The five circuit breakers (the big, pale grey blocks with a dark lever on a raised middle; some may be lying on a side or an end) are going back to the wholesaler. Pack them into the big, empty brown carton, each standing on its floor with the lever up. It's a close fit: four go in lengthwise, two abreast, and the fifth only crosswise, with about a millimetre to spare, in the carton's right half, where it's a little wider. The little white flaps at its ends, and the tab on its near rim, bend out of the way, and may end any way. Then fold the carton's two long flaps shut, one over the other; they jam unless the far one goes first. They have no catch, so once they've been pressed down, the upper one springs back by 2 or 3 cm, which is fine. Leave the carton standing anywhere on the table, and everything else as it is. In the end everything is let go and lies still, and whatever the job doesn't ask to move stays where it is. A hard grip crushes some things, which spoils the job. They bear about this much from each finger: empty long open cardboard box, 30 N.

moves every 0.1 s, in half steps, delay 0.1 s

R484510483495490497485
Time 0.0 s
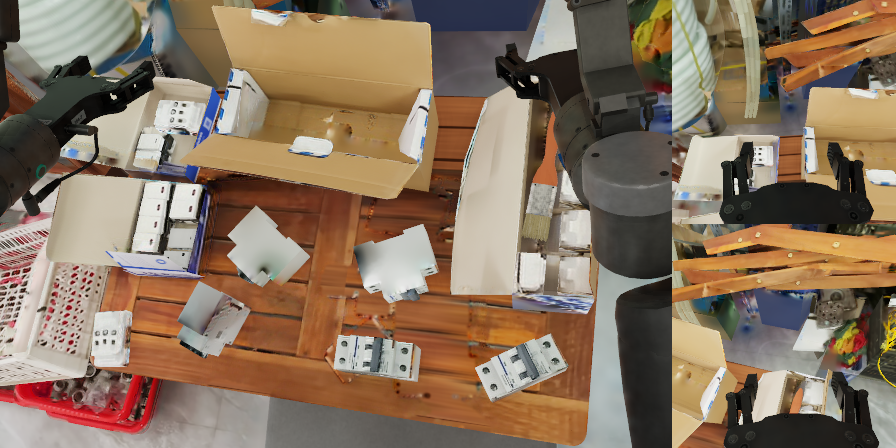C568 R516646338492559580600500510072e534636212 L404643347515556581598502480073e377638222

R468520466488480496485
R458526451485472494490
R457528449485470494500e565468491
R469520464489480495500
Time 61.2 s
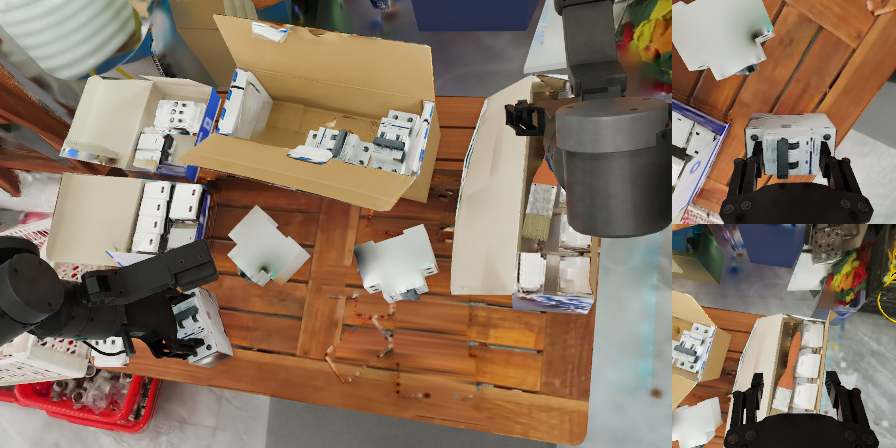C568 R517656328498582557600500503061e578577242 L405696285520598508536500407052e335575264

L500500500500500500487
L500500500500500500487
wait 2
L504464505501498498490
L509428509501494498490
L533408537504482493490
L550404555507472490490e487500477
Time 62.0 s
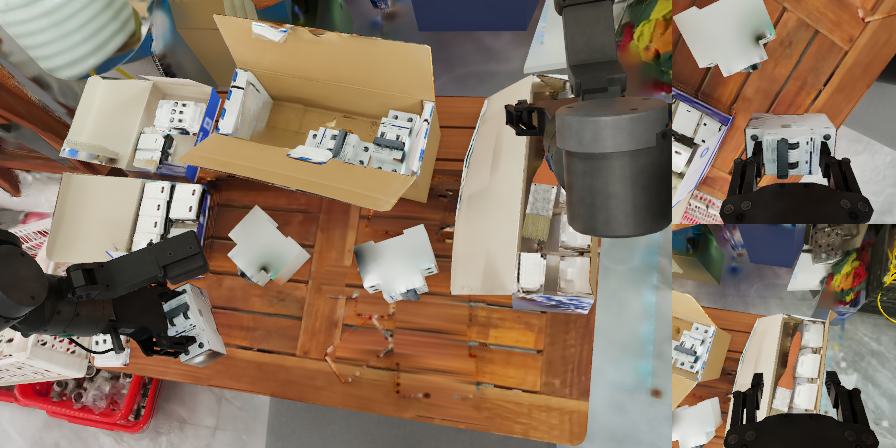C568 R517656328498582557600500503061e578577242 L405690285519598507538500408052e333573262

L556404567510470489490e495506488
L557408559508470488490
L557408561507470490490
L558406561508470488490
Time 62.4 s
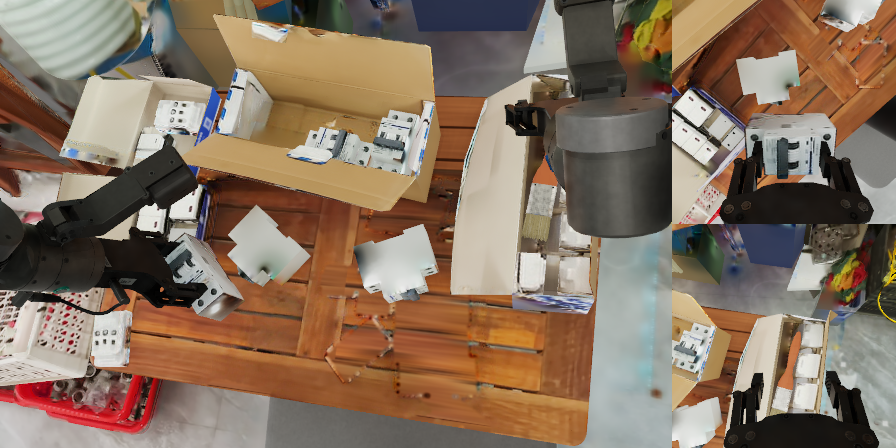C568 R517656328498582557600500503061e578577242 L417669297523596516561499421052e333572261

L560410567510470489490
L563414570509468491490
L559444569508474493490
L555472564507478495490e543510556
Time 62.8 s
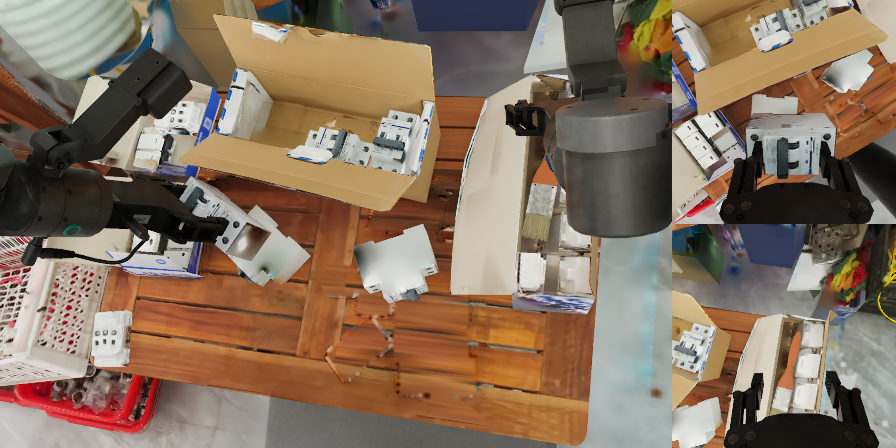C568 R517656328498582557600500503061e578577242 L428653309525594525577497437052e338570269

L551488558504480497490e549516554
L537492537502488496490
L536496539503486499490
L543502547501480498490
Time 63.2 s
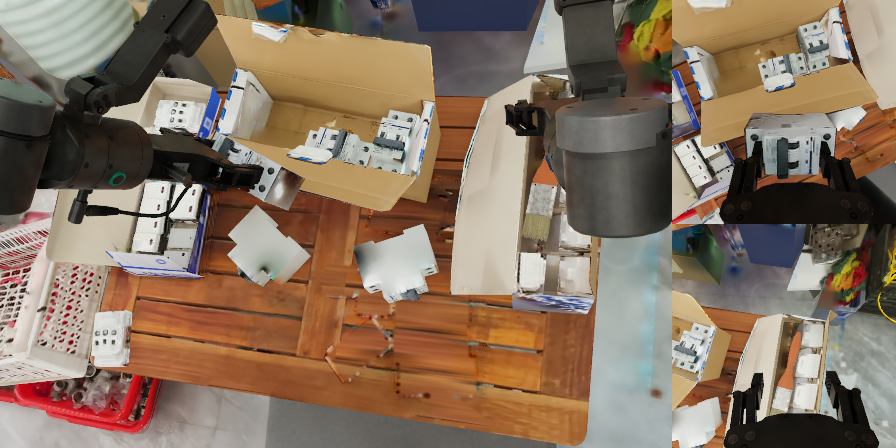C568 R517656328498582557600500503061e578577242 L437650319523592531585496447052e346572278

L550500551502480496490
L533502537503486499490
L521516524501488503490e534524522
L515528519497488505490e533528519
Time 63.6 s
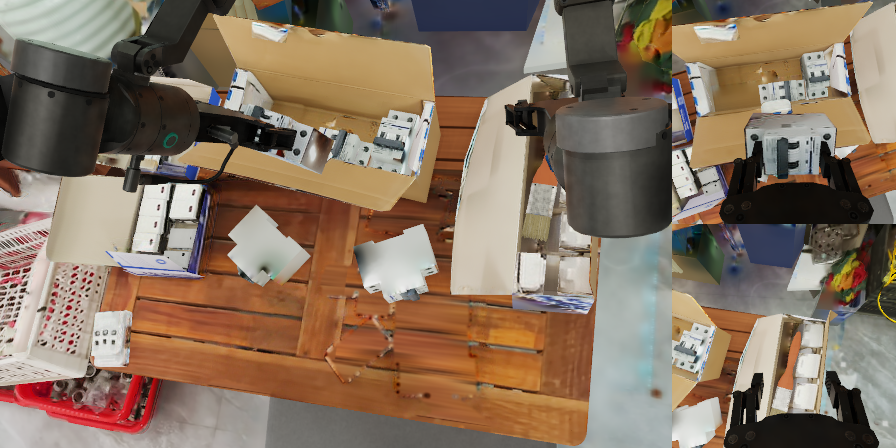C568 R517656328498582557600500503061e578577242 L445651327520592534590497457052e355574286

L514530512495490504490
L511522513498490504490
L508516511499492502490
L505514507499494502490
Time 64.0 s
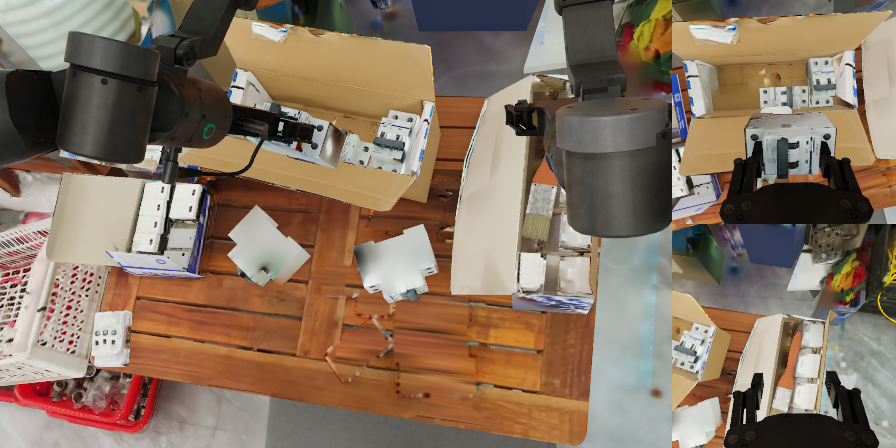C568 R517656328498582557600500503061e578577242 L447656330515593534593498464052e361578289

L504514506498494504490
L504514506498496504490
L505514507499496502490
L504514506499494502490
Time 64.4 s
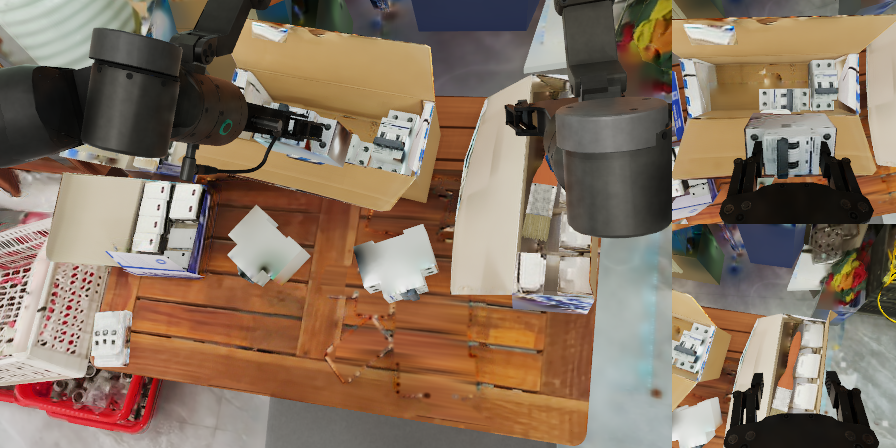C568 R517656328498582557600500503061e578577242 L449659331512594533594499467052e364579290

L503508504
hold
hold
hold
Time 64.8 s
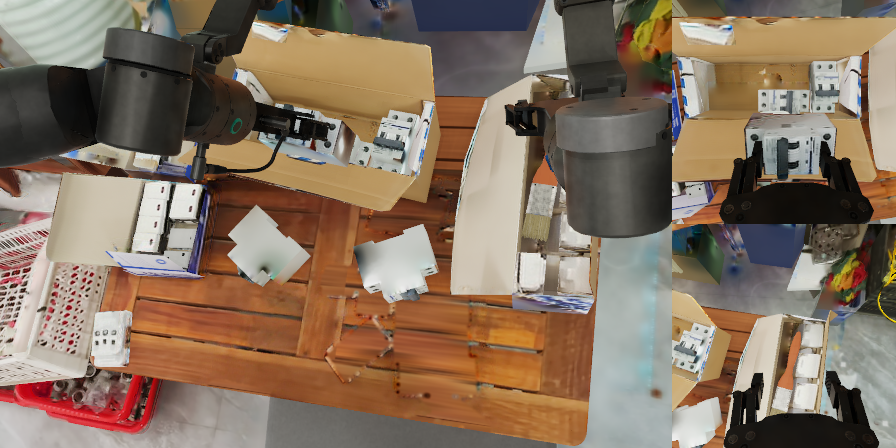C568 R517656328498582557600500503061e578577242 L449660331511594533595500469052e366580291

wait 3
L508508529
L515516557499502502490
L510512546
L511514544497500501490
L518520557e538528508
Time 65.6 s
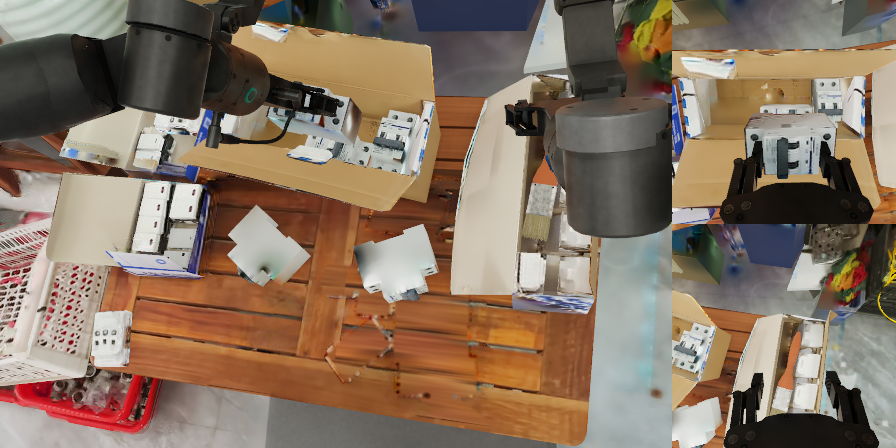C568 R517656328498582557600500503061e578577242 L451663340510594532595500468052e371581293

L517520563497502501490e541534508
L514536539490500502490
L510552523487500504490
L505556512487500504490
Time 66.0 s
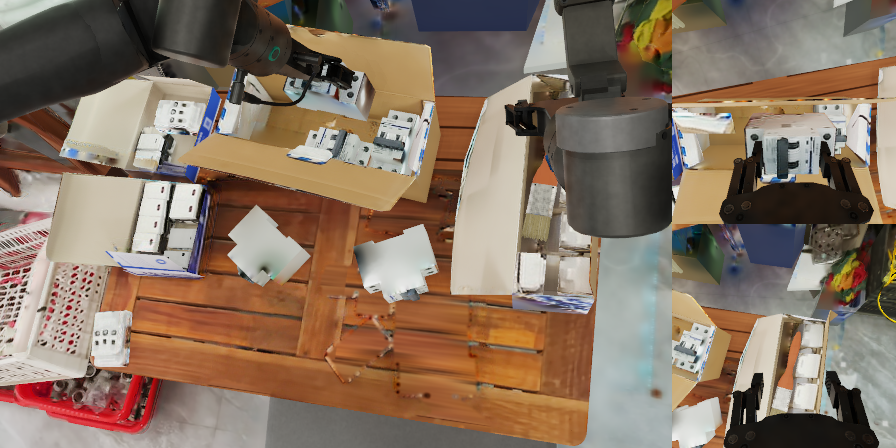C568 R517656328498582557600500503061e578577242 L454669350509596527594500467052e379586295

L501554507489500503490e535544493
L498556504494500504490e528550490
L504562497493498501490
L505538496
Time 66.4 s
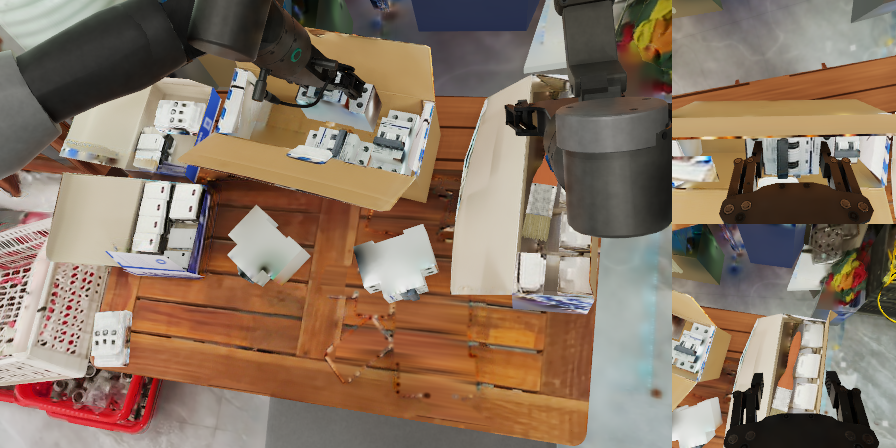C568 R517656328498582557600500503061e578577242 L455680351507597521594501467052e386592294

L499532497
L500536500
L499542497
L499530497
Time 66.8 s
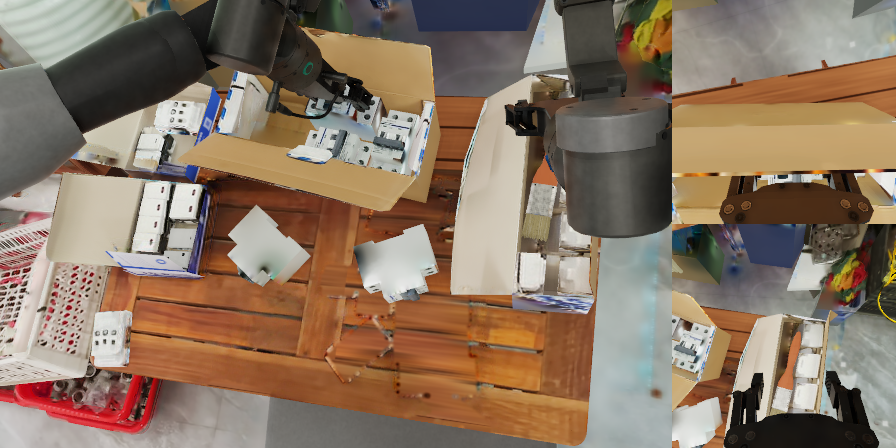C568 R517656328498582557600500503061e578577242 L455687351507598520595500467052e389596293

L498522499e504518493
L500520500e504518493
L505518496
L504516497
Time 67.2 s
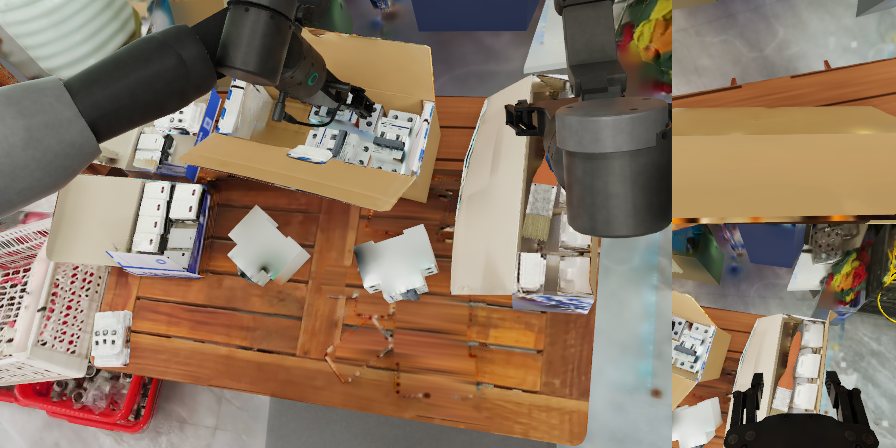C568 R517656328498582557600500503061e578577242 L455692351506598520595501468052e391599292

L501510498
L498510499
L500512500
L500514500
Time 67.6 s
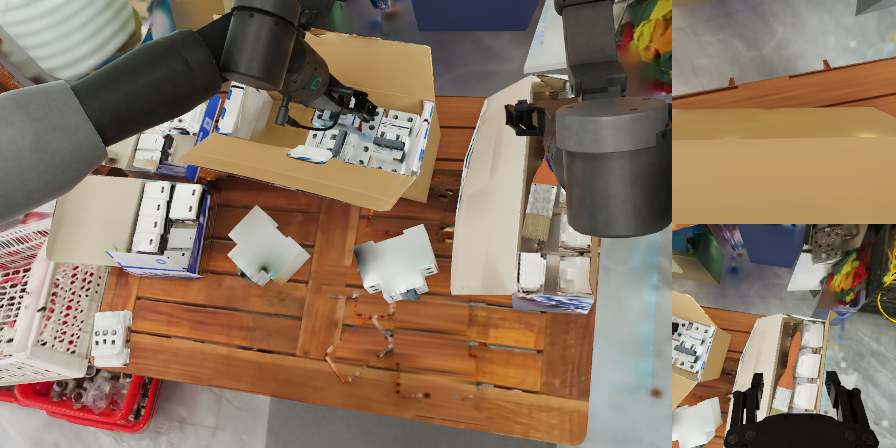C568 R517656328498582557600500503061e578577242 L455694351506598520595500467052e392600292

L501508498
hold
hold
hold
L501500498500500500514
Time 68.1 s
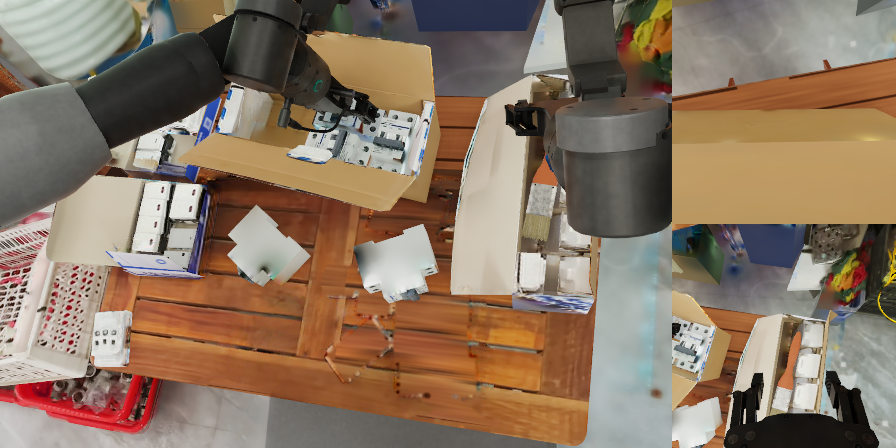C568 R517656328498582557600500503061e578577242 L455695351507598520595500467052e392600292

L501498498500500500510
L501474498500500500507
L500452500
L495420497504502497500
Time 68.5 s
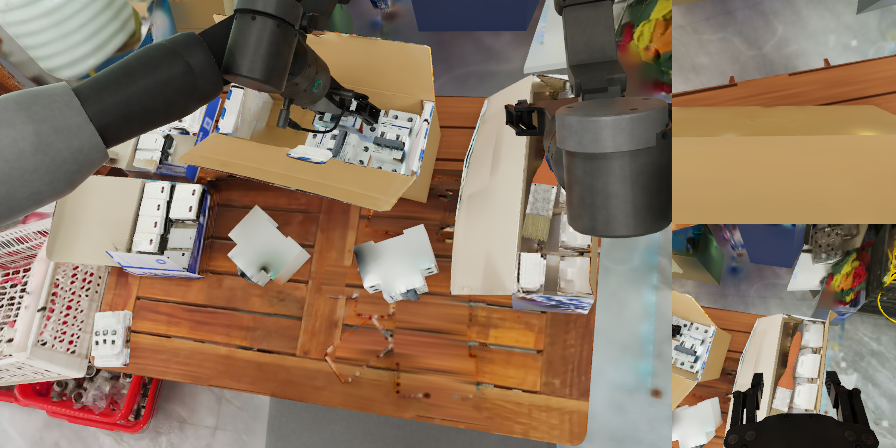C568 R517656328498582557600500503061e578577242 L455693350506598520595501468061e390599292

L490404488504504497500
L472414463510510494500
L456428441517516493500e381494466
L451450434514514494500e391500458
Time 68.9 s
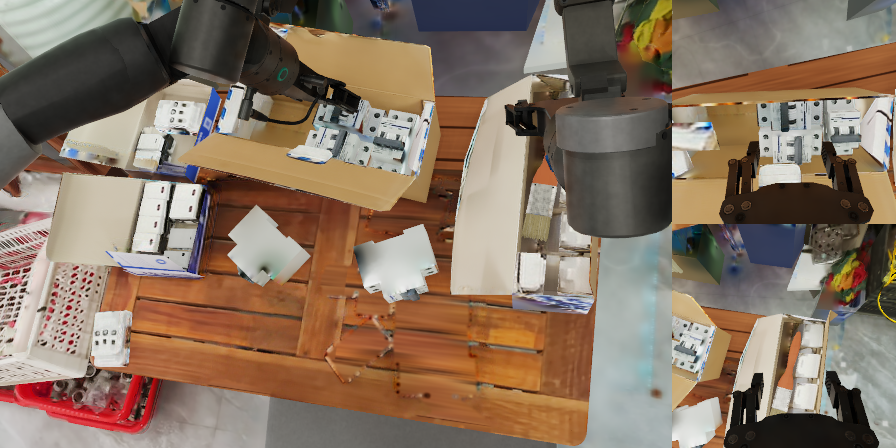C568 R517656328498582557600500503061e578577242 L451676346509596525593500463061e377594291

L464460439511512492500
L465464446510512494500
L461472444510512494500
L460480441510512494500
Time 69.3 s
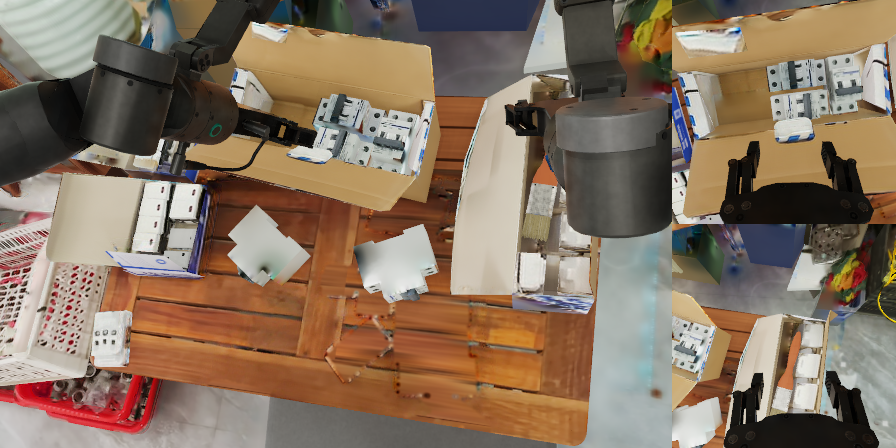C568 R517656328498582557600500503061e578577242 L442668334516593532589500455061e358593283

L458484438510510494500
L458500438510510494500
L459514436510512494500
L458520433507512495500
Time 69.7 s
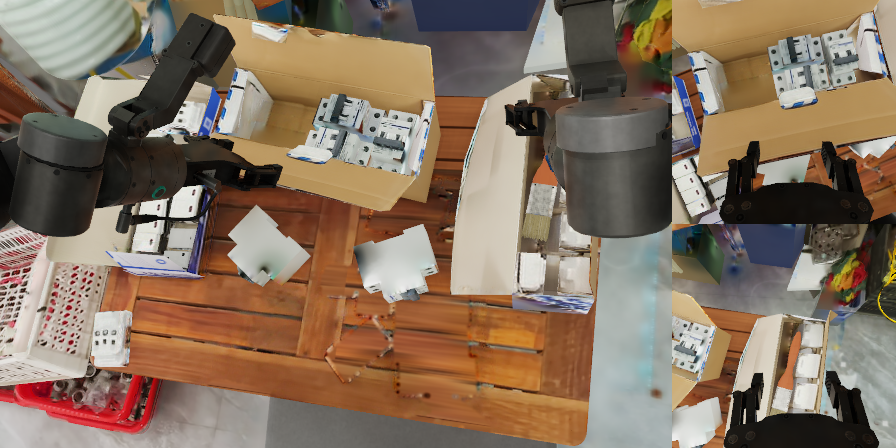C568 R517656328498582557600500503061e578577242 L434665324523589539586501448061e345590271

L461534440505510494500
L466550449506510492500
L467560450505510494500
L467562450505510494500
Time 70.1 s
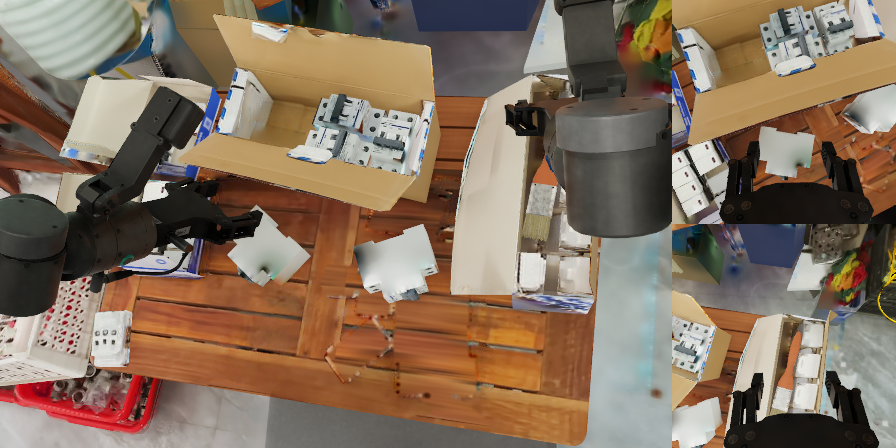C568 R517656328498582557600500503061e578577242 L428672314532584544581500441061e335589259

L470562453505510494500e479504453
L468560457505508496500e484506460
L477542470
L481534477501504498500
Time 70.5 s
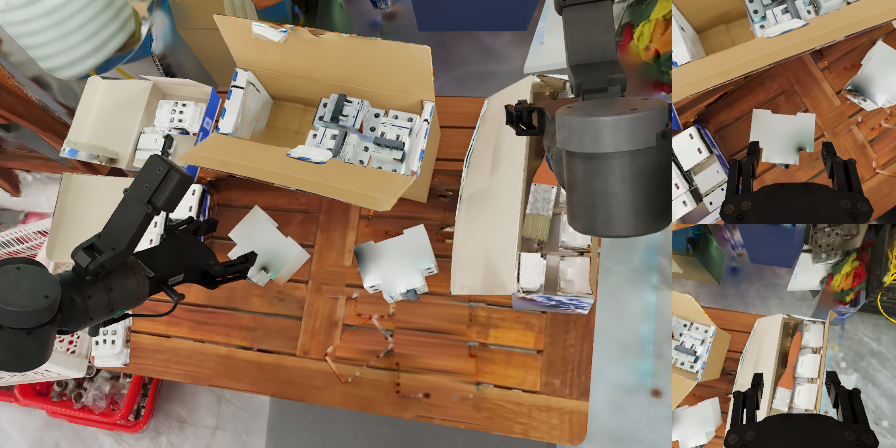C568 R517656328498582557600500503061e578577242 L423683306539580546577500436061e332589251

L485530481504506497500
L480534478503504499500
L484526483
L485522486500502500500
